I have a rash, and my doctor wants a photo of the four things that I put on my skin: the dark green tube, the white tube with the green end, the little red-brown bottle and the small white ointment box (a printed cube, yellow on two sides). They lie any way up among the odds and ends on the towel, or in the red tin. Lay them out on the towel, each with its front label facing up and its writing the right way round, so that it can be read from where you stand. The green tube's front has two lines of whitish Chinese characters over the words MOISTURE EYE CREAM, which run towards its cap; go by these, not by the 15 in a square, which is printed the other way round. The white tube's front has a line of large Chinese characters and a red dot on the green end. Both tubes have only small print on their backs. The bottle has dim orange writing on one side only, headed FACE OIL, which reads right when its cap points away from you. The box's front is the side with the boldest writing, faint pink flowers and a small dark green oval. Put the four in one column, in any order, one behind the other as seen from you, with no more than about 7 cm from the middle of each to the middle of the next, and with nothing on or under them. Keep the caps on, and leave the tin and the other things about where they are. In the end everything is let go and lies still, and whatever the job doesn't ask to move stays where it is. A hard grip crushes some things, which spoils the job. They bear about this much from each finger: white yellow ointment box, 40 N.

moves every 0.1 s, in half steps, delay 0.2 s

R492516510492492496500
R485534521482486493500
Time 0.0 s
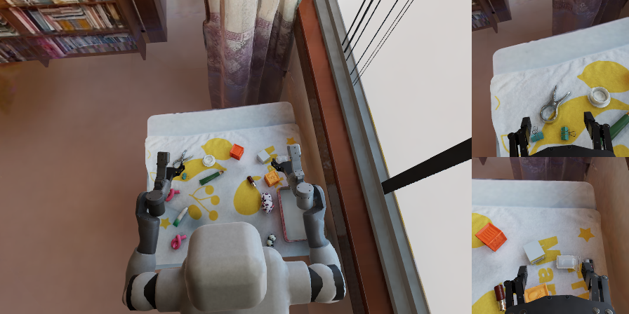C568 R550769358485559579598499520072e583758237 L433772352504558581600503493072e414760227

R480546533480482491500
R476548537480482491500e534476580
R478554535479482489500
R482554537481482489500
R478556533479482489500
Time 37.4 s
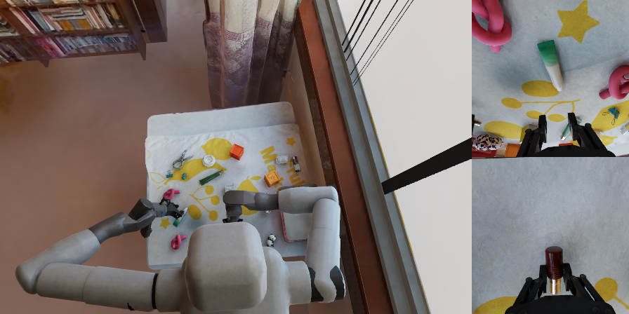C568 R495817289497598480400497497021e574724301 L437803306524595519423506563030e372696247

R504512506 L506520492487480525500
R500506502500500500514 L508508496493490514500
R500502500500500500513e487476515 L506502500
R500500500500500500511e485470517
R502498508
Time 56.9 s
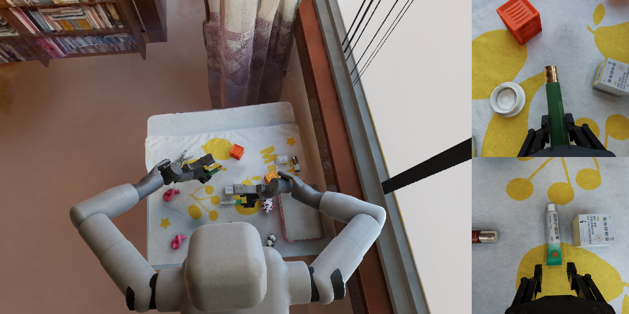C568 R507810321443582498494499600033e605718284 L469804350550581529548502412023e390704280

L502486496516508501490
L502472492530514501490
L501470480532514500490
L503472476532514500490
L507478470532514500490
L504480468532514500490
L506486464530514501490
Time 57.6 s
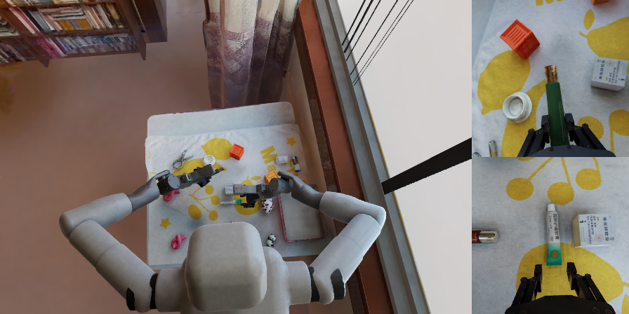C568 R507810321443582498494499600033e605718284 L470797346554570546535530412023e384703274

L504490462530514501490
R498482500486506501506 L506492462530516501490e480514465
R496462500474514503506 L504494460530514501490e482516465
R492452510472516503500 L504492462532512498490
R492454506470516501500 L506494460530514501490
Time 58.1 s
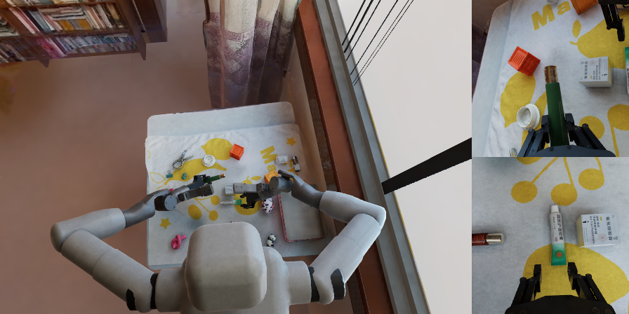C568 R506805319442581490500512599038e605717285 L471793338560555558523557421023e380705266

R488454507472516503500 L504498458530514501490
R486454505472516503500 L504496462530514501490
R484456505470516501500 L504502460528514501490
R482456505472516503500 L504500462530514501490
R480456503472516503500 L500504462530514503490
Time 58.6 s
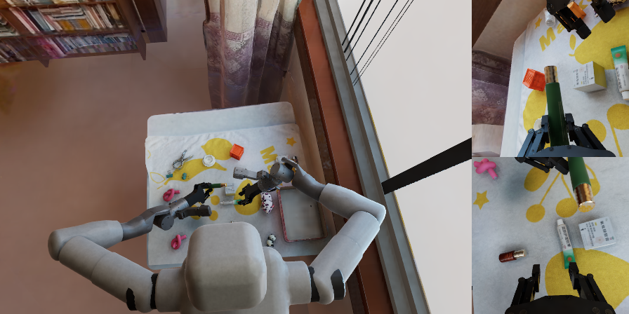C568 R503794319438575478513537592039e604716287 L474791330568539562514577437023e378708262

R480458501470516501500 L500504462530514503490e499524484
R474462499472514503500 L500504466530512501490e499526484
R476470499476512503500 L497504474524508501490
R482480499482510501500 L497506480518508503490
R482490499484510501500 L501504480518508501490
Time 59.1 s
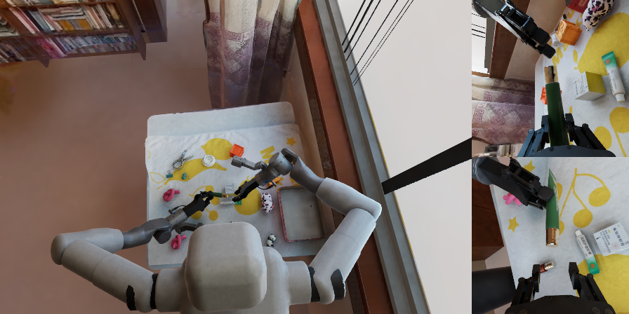C568 R497783318432566468523561576039e600717289 L475789320576521562506592462023e378713260

R482496497486508501500 L499506482516506501490
R486500495488508501500 L499506484512506501490
R488500497488506501500 L499504486512506501490
R490502496490504500500 L500504490510504502490e500512492
R488502497484508501500 L499506488516508501490e504516494
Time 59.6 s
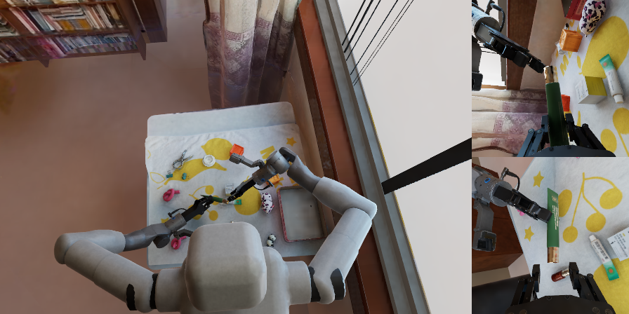C568 R494781317430562465527569567039e599719290 L475789317579513560504596474023e379715260

R488506497476514501500e492500506 L498502490524510503490
R492510498482512501500e494492508 L498504492520508503490
R502512500494504498500 L498504498508502502490
R502506502 L498506500
hold
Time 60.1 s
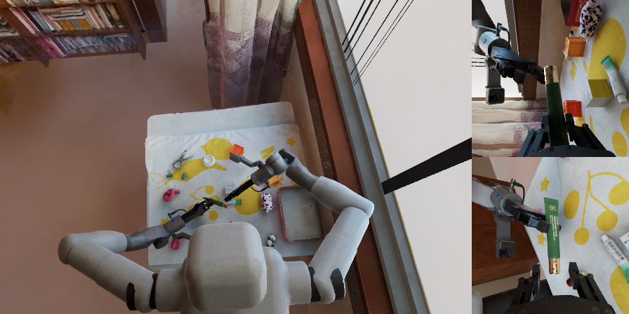C568 R492782316426555462531578554039e597719291 L475789314582506556501599487023e380718260

hold
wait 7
R486514493494502504500
R475524487488502509500
R481524485488502507500
R483518489
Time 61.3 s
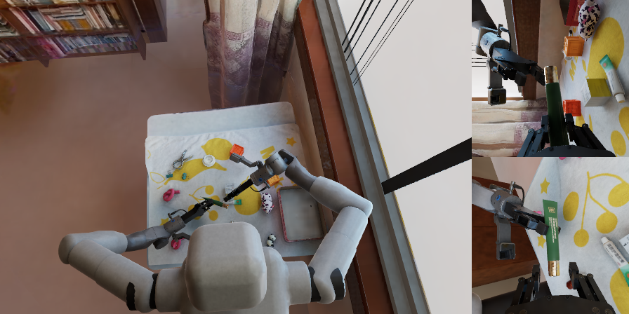C568 R489784315424551460528581551039e595720292 L475789314582506556501599487023e380718260

R481514489e490498508
R479512489e488496511
R490512492
R492508494
R490508494
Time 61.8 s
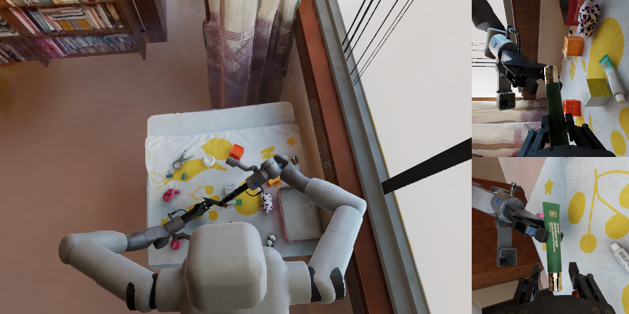C568 R485787313423550460528582549039e592722293 L475789314582506556501599487023e380718260

R488508493
R492508494
R494506494
R492506494e494492508
R494504496500500500461e494490508
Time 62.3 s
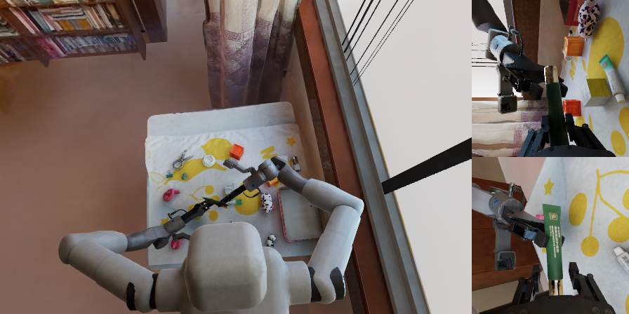C568 R483789312423550460528582549039e591723293 L475789314582506556501599487023e380718260

R500504498500498498461
R500500500500500500474
R500500500500500500481
R502500500500500500481
R502500500500500500481
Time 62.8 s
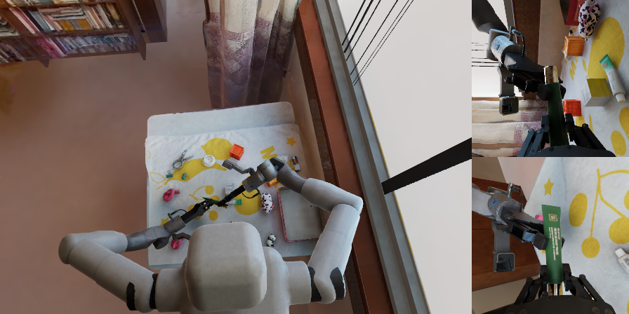C568 R482789311423550460528582549020e590722294 L475789314582506556501599487023e380718260

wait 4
L498500500500500500514
L498500500500500500513
L498500500500500500511
L498498498
L488498493
L479496485
R510510494514494499490 L463494472
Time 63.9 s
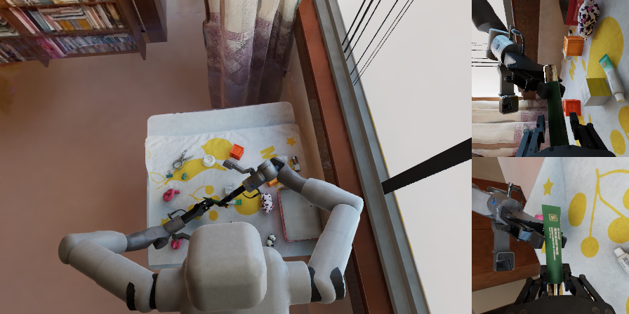C568 R482789312423550460528582549020e591722294 L474790314582507556501599487034e380717259

R522522491528486497490 L448492462
R518514493518490497490e512484499 L465496474
R516512493520492499490 L465496486500500498538
R524522491530488497490 L457494486500502498538
R529528487532484494490 L440502493500500500526e486486465
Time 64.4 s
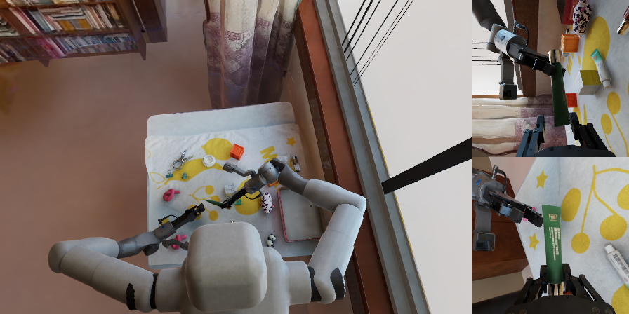C568 R486793310427558463525572565020e594720293 L465788307583506556502599487046e376714253

R525528489532484496490 L440498501502498500508e488490469
R526528491534484496490 L446500507
R527528489534484496490 L456500506
R525528489532484496490 L468498506
R525530489532486496490 L476496507
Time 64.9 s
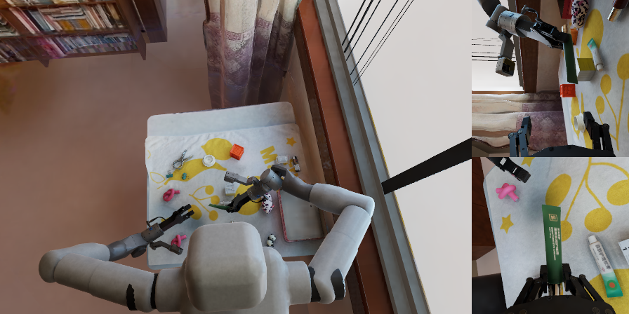C568 R493801308434571473516547587020e599717291 L452789306582506556502599487071e374711248

R522532489532486496490 L490496504
R521532487532484496490 L496496504
R519534487532484496490 L500496502
R520536489532486496490e515510479 L500496502
R514538489532484496490e511516481 L500496502
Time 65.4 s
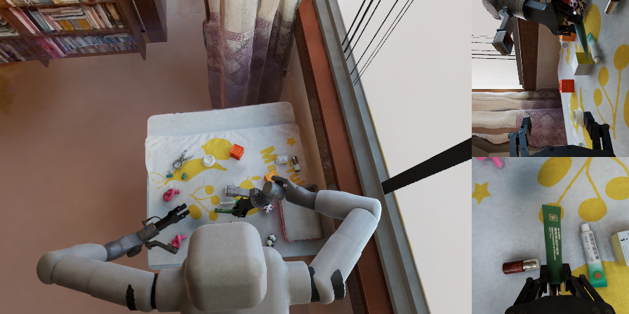C568 R499809307440579488504517598020e602716288 L449789307582506556501599487071e374711247

R508538490530484499490 L500496502
R504530492516492499490 L500496502e497502488
R502526490 L500496502e497502488
R500518498
R502514500
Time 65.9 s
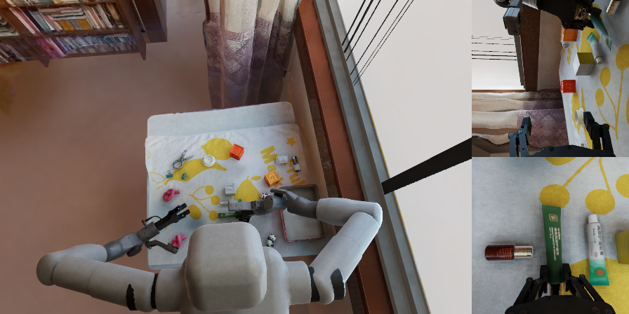C568 R501817305442582498494498600020e604718285 L449789307582506556501599488071e374711247

R502508502500500500514
R500504502500500500513
R500502500500500500510
hold
R508492500
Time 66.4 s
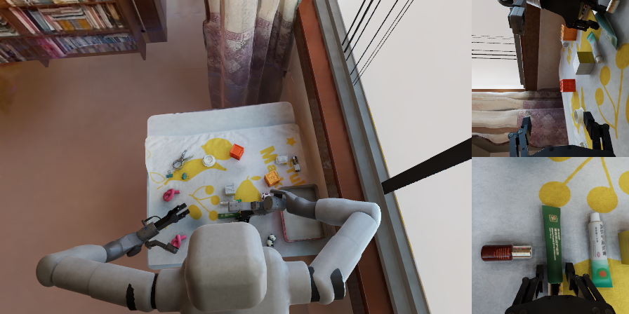C568 R501818305442582498494498600031e604718285 L449789307582506557501599488071e374711246

R516482499
R530460501
R538446502
R526462505
R516464505502502500540
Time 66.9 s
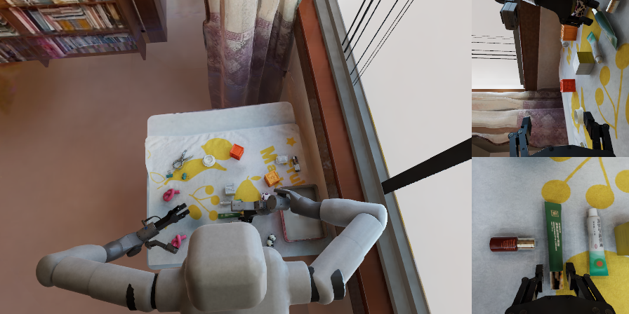C568 R507811305442582498494498600031e608714283 L449789307582506556502599488071e374711246

R514458501500500500540
R512456503500500502529
R508464506502500502510
R506476502 Le500504490
R504480502 Le499504488
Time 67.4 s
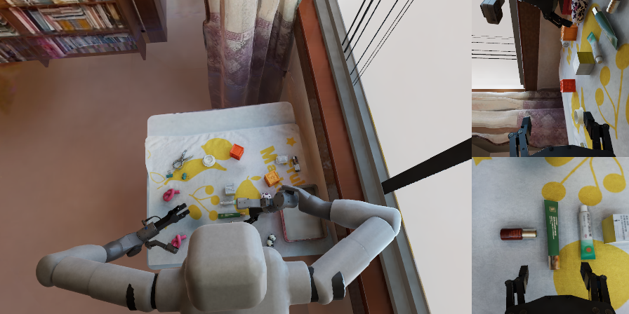C568 R510803305442581498494498600071e613709279 L449789307582506556502599488071e374711246

R506482502
R504482504
R504484502
R504484502
R504486502
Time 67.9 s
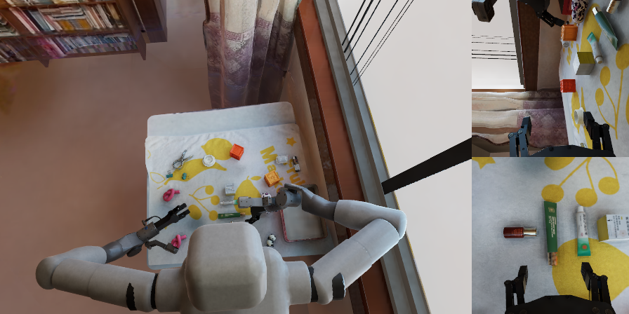C568 R511798305442581498494498600071e615706277 L449789307582506556502599488071e374712245

R504486502
R502490500
R500496502
hold
hold
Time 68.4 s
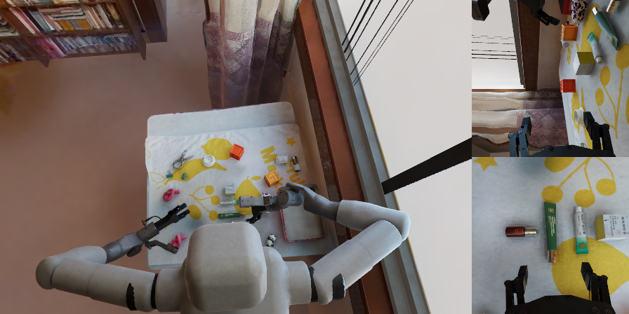C568 R512796305442581498494498600071e616705276 L449789307582506556502599488071e374712245

hold
hold
hold
hold
hold
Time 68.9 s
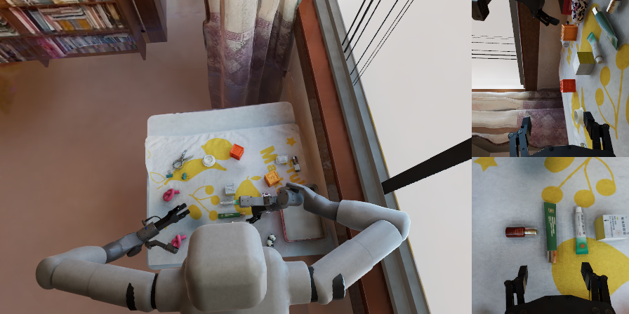C568 R512796306442581498494498600071e616705276 L449789307582506556502599488071e374712245

hold
hold
hold
hold
hold
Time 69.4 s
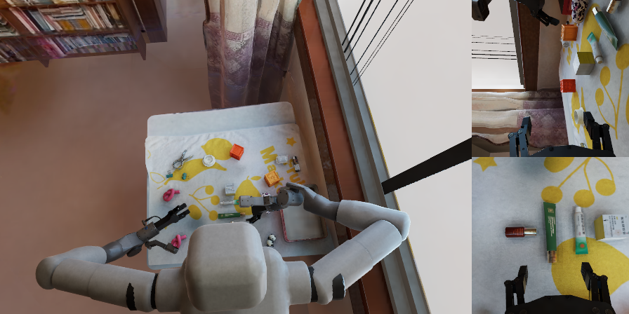C568 R512796306442581498494498600071e616705276 L449789307582506556502599488071e374712245

done
